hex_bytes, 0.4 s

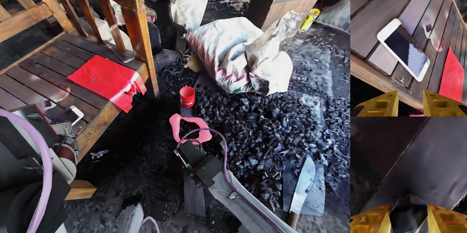R 29 616 76, -14 98 16, 80 1 61, 30. L -315 298 116, -66 53 54, 3 -69 72, 20. Camera 700, -6 88 47, 100 7 0

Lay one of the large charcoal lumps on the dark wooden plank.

7F8800801800800800BD5800800800800800800C88
